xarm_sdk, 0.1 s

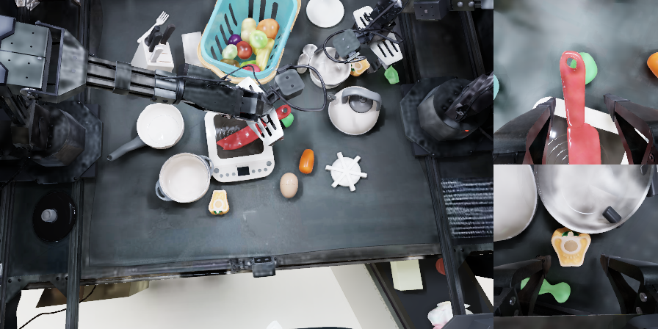R 163 -291 35, -1 5 -100, 93 37 1, 62. L 14 -45 57, 17 -41 -90, -91 -42 1, 51. Camera -266 26 828, 22 -1 -98, -7 -100 -1
right.set_servo_cartesian([163.1, -291.0, 35.2, 179.4, -3.0, 111.9])
right.set_gripper_position(850)
left.set_servo_cartesian([14.0, -45.2, 56.9, 179.1, -26.5, -64.9])
left.set_gripper_position(700)

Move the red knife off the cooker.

right.set_servo_cartesian([160.3, -290.0, 25.3, 179.5, -3.0, 112.1])
left.set_servo_cartesian([15.0, -38.8, 43.8, 180.0, -25.1, -64.9])
left.set_gripper_position(682)
